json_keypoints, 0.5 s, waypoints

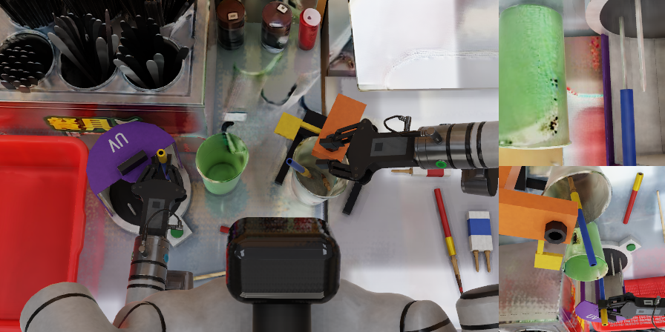R 261 -76 337, 16 80 -57, -98 20 0, 25. L 311 180 170, 99 -9 -8, 9 100 2, 11. Camera -62 38 1220, 33 0 -95, -1 -100 0
{"right": {"points": [241.7, -172.5, 406.0, 283.4, -80.5, 337.3, 239.1, -71.5, 337.5]}, "left": {"points": [191.6, 190.3, 179.5, 312.1, 195.7, 170.2, 309.4, 164.3, 169.6]}}

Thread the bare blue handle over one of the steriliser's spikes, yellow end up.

{"right": {"points": [241.7, -171.6, 406.7, 283.6, -79.6, 338.1, 238.7, -70.4, 338.2]}, "left": {"points": [189.3, 183.1, 180.1, 309.2, 188.0, 170.4, 308.3, 168.0, 169.5]}}
